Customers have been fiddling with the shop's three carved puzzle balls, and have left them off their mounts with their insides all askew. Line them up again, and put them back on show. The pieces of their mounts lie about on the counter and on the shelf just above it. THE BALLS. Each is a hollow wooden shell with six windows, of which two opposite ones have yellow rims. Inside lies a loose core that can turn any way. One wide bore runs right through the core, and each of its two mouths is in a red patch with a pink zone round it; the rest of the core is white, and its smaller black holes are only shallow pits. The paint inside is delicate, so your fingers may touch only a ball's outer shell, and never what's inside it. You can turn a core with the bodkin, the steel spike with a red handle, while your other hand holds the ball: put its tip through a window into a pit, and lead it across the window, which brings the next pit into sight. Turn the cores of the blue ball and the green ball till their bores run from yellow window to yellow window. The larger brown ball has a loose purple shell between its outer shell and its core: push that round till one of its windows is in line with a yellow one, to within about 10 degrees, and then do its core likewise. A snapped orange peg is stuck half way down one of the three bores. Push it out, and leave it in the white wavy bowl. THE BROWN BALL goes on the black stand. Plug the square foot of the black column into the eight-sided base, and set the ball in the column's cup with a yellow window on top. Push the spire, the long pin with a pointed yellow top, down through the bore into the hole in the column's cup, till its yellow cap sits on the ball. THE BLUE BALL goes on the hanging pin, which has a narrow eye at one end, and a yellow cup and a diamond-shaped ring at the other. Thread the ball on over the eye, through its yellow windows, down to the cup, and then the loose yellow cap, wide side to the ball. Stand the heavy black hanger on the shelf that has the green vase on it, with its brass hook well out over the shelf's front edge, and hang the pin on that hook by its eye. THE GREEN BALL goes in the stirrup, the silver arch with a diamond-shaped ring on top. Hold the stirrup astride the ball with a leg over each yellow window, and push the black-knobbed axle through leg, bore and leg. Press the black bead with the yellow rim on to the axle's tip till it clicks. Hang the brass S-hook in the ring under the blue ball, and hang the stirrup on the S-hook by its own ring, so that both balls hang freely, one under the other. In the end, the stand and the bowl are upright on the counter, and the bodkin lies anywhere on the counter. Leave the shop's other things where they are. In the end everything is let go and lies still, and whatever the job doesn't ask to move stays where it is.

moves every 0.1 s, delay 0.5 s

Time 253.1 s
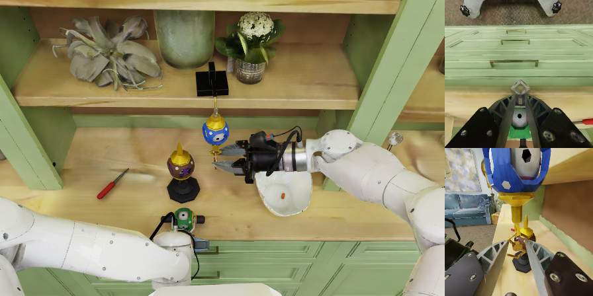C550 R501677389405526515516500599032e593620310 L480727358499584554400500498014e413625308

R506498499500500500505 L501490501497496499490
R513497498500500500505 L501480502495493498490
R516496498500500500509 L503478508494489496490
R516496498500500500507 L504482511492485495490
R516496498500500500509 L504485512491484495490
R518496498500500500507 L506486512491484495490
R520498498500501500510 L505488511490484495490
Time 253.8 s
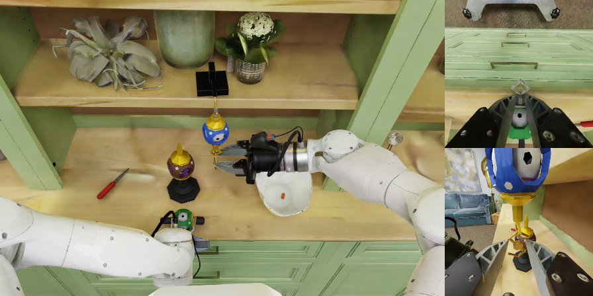C550 R504676388405526515516500599036e594619309 L479725357497587549400501493014e414624308

R523500498500502500507 L505489510490484494490
R525503496500502500510 L505489509491484494490
R525505494500502500507 L505489508492484494490e508493504
R522505494 L505489507492484493490e505492503
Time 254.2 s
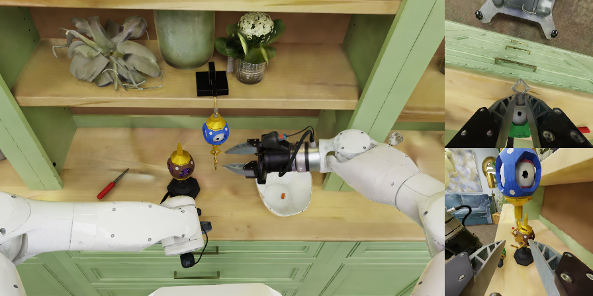C550 R510675386404526514515501599047e597619307 L480720359493593535405505470014e416623309

R519505494e511507489 L503488508493484492490
R514505495500501500500e509507491 L503488507493483491490
R513502500 L503488505494483491490
R509501499 L503489506495483490490
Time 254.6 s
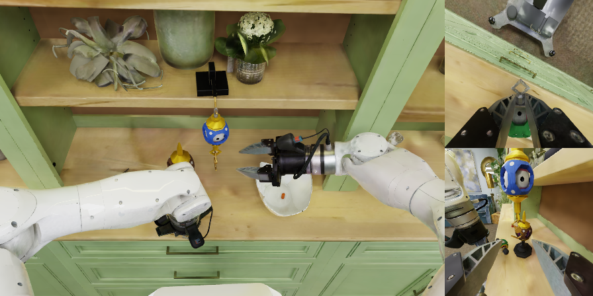C550 R520676386405526517518500598060e601619304 L482717360496598518415506448014e418623311

R506502499 L503489505495484490490e492496496
R506501501 L503489506495484489490e491495495
R504500502 L502488508496484490490
R502500502 L501488509497483489490
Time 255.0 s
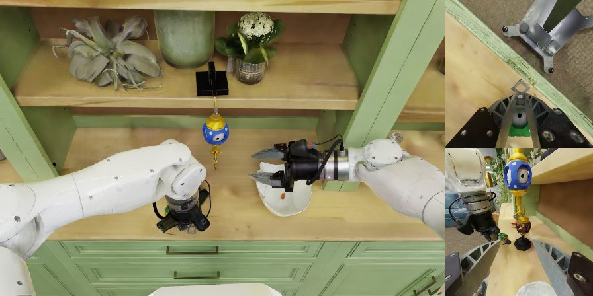C550 R526677384405526518519501598060e604621300 L483713362505600508431509428014e418622311

R502500502 L503488508497483488490
R502500502 L502489507498483488490
R502500502 L503489507498484488490
R501499502 L503489506498484488490
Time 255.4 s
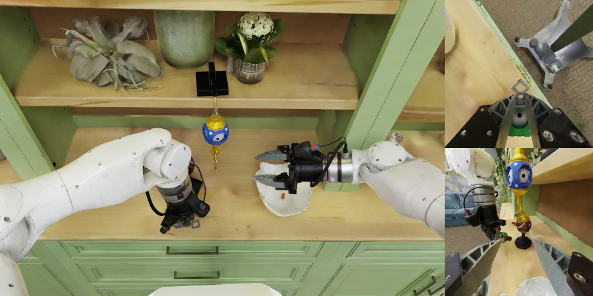C550 R527678383405526518519501598060e605621300 L485710363519598502451511414014e415623309

L503488507499484488490
L504488506499484488490
L503489506499484488490
L504489505500484488490
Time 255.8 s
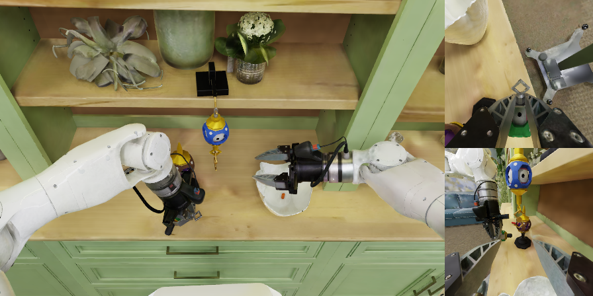C550 R527678383405526518519501598060e605621300 L487706365535594505476514404014e409626304

L503489505501484488490
L504488505501484488490
L504489505502484489490
L505489505503484489490
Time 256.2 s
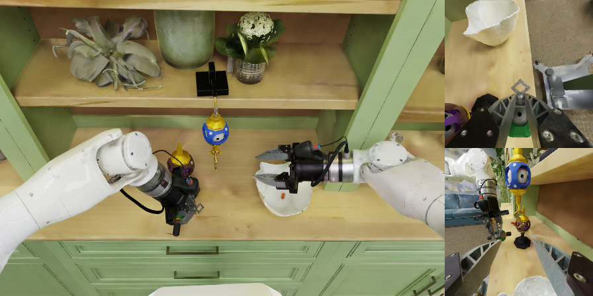C550 R528678383405526518519500598060e605621300 L488702367548587513502514401014e402630298

L505489504503484489490
L505490504504484490490
L506490503505484490490
L507490502505484490490
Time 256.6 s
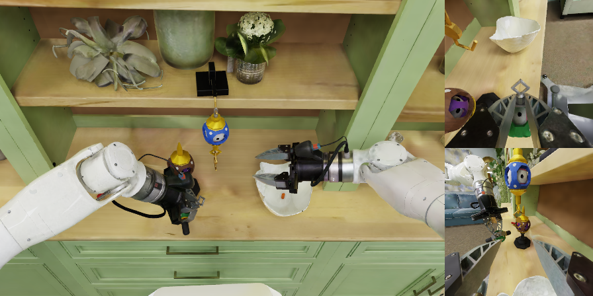C550 R528678383405526518519500598060e605621300 L490698370557577528528513405014e397636290

L507490503506484491490
L508491503507484492490
L509492503508484492490
L510492503508484492490
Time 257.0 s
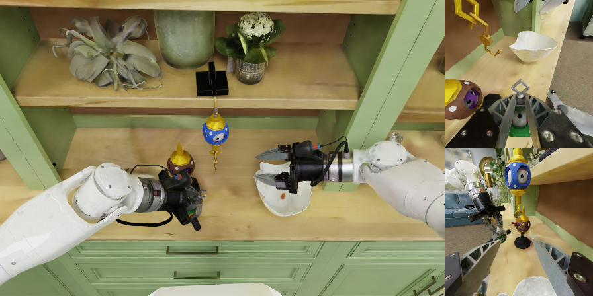C550 R528678383405526518519500598060e605621300 L492695372559566546552513416014e393641283

L511492503508484492490
L512492504508485492490
L513493504509485493490
L513494504508484493490
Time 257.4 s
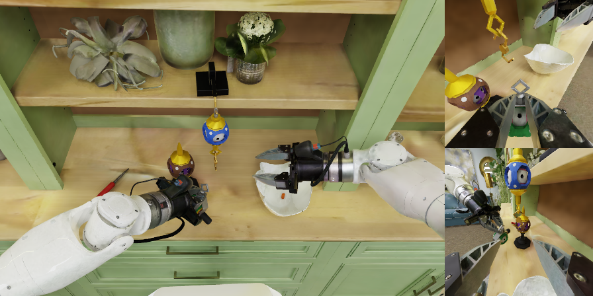C550 R528678383405526518519500598060e605621300 L494692375552554567573513433014e393648278

L514494503507485492490
L510495502505492495490
L508496502504493496490
L504494505505489495490
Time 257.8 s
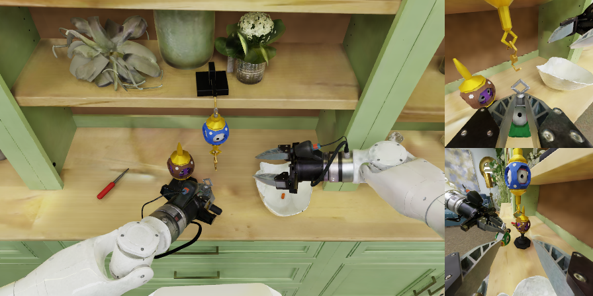C550 R528678383405526518519500598060e605621300 L496689378537539584588513455014e399658277

L508496503505490494490e527523499
L508496503505491494490
L506495504505489494490
L507494503505489494490
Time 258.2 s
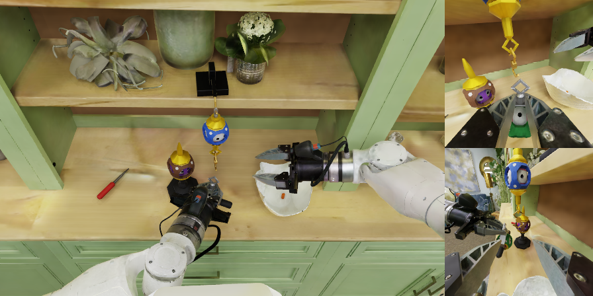C550 R528678383405526518519500598060e605621300 L499688379525530592595509472014e409668279

L507496501502494496490
L504497501
L500496502
L499496502
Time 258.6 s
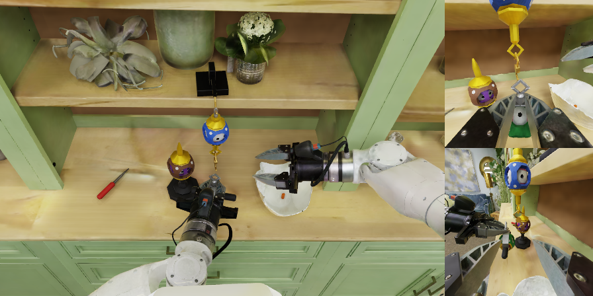C550 R528678383405526518519500598060e605621300 L501687380512522597599503488014e418675279

L498496502
L499496502
L499497502
L499498501
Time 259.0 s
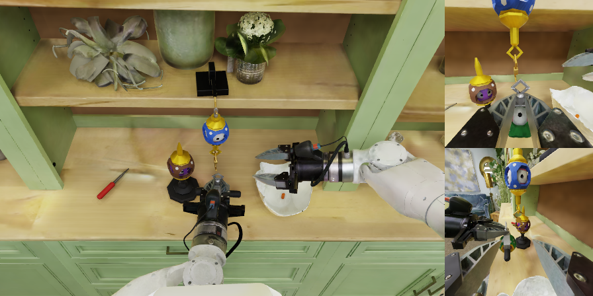C550 R528678383405526518519500598060e605621300 L503687380508520598600499492014e424679279

hold
hold
hold
L499499505500495500490
L498500509500491500490
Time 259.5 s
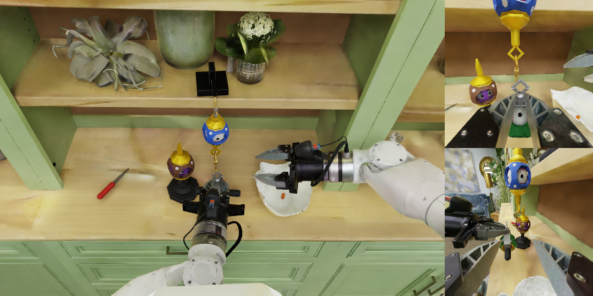C550 R528678383405526518519500598060e605621300 L503686380507520598600499493014e425679280

L501500510500494500490
L501501510
L499503509e505504496
L500505508e505505494
L500508507
L500508507
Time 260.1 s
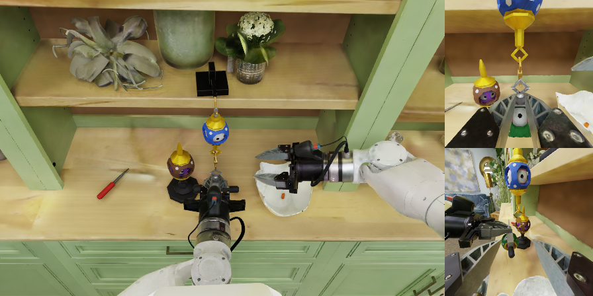C550 R528678383405526518519500598060e605621300 L502686383499520598600499501014e429680281

L500504504
L500502505
L501503506
L500503505
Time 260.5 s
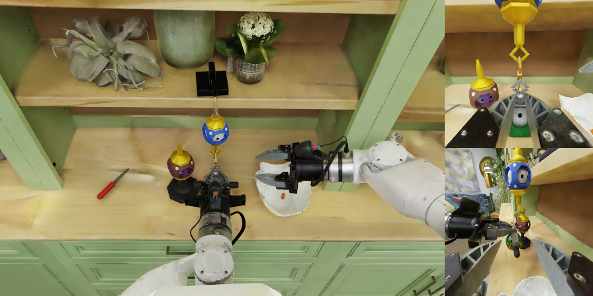C550 R528678383405526518519500598060e605621300 L502687387499520598600500501014e431681281

L501502503
L501502503
L501504501
L501505500
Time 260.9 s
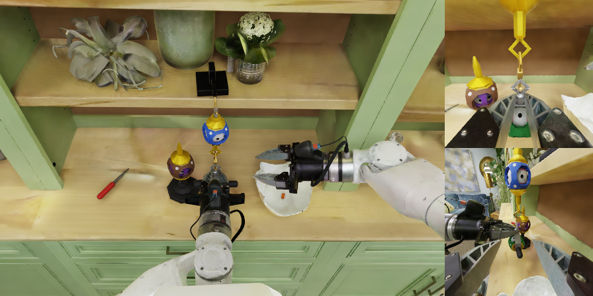C550 R528678383405526518519500598060e605621300 L501689389499519598600500501014e431681281

L501505499
L501506499e502504495
L502505499e502503495
L501504499
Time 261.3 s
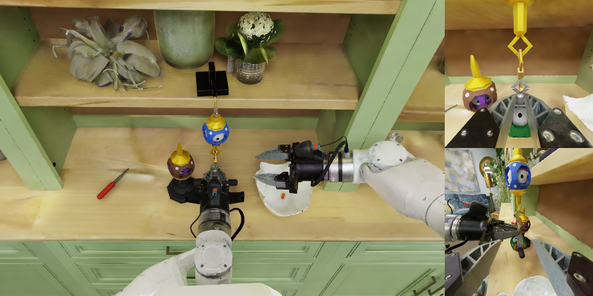C550 R528678383405526518519500598060e605621300 L501690390499519598600500501014e431681281

hold
hold
hold
hold
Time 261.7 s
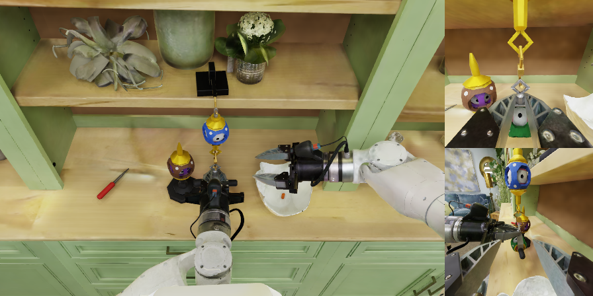C550 R528678383405526518519500598060e605621300 L501691390499519598600500501014e432681281

hold
hold
L500501500
L500502501
L500502501500500500521
L500501500500500500521
L500501500500500500516
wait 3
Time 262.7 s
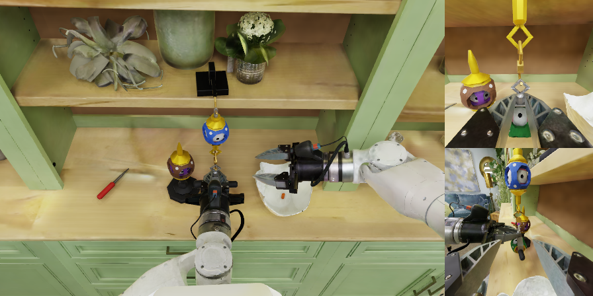C550 R528678383405526518519500598060e605621300 L501692390499519598600500501017e432682280

hold
L500499492
L500497484
L500497480500503500500
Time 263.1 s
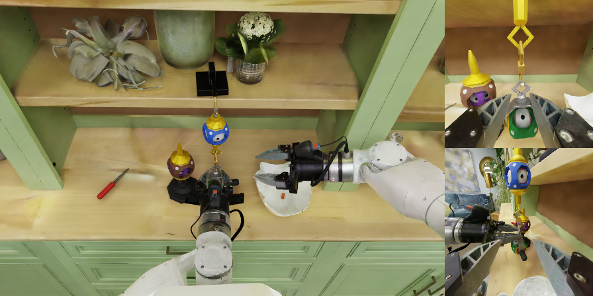C550 R528678383405526518519500598060e605621300 L501692390499519598600500501033e432682280

L499497479500504500500
L496497480500508500500
L496498482500510500500
L492499486500509501500
L496500491499505501500
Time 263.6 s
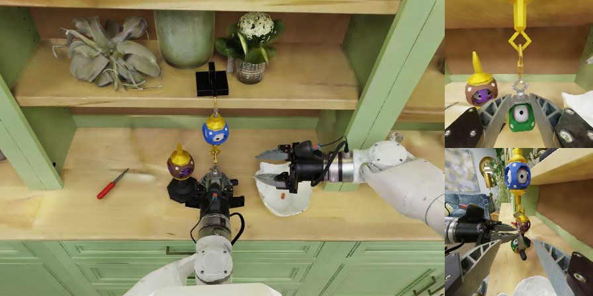C550 R528678383405526518519500598060e605621300 L502690386500519598600499500033e429682278

L497500492499504500500
L498499492500505500500
L496499493500505501500
L496499493500505500500
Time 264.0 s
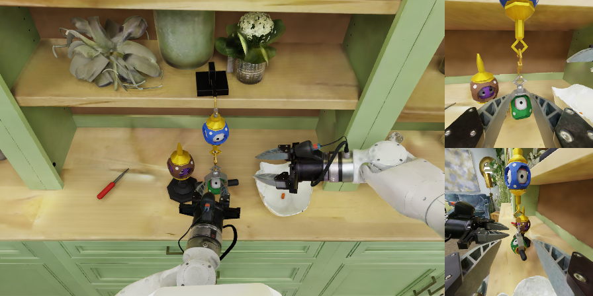C550 R528678383405526518519500598060e605621300 L501689379512519597599499487033e420679274

L497499492500505500500
L496500493500504500500
L497499495
L498500498
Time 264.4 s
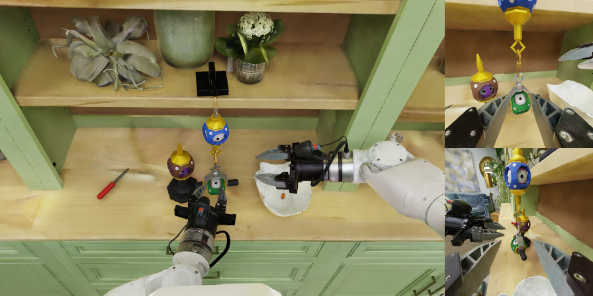C550 R528678383405526518519500598060e605621300 L500689376519519596598500481033e414676272

hold
hold
hold
hold
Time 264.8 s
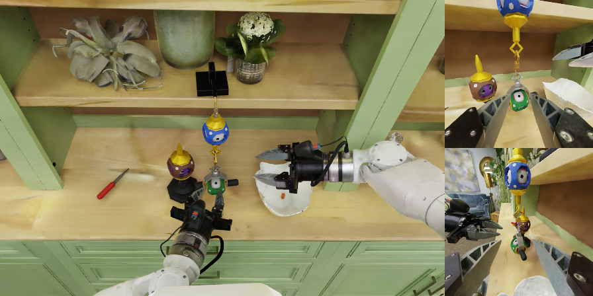C550 R528678383405526518519500598060e605621300 L499688373524519595597499475033e409673270

hold
hold
hold
hold
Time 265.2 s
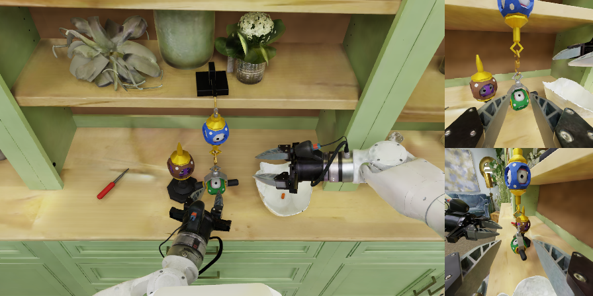C550 R528678383405526518519500598060e605621300 L499688373524519595597499475033e408673270

hold
hold
hold
hold
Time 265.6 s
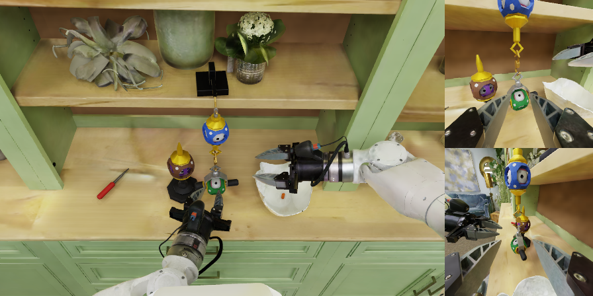C550 R528678383405526518519500598060e605621300 L499688373524519595597499475033e408673270

hold
hold
hold
hold
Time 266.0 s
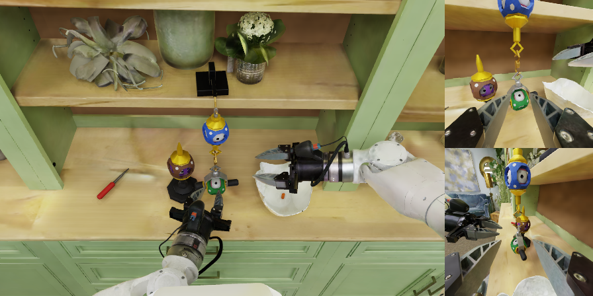C550 R528678383405526518519500598060e605621300 L499688373524519595597499475033e408673270

done
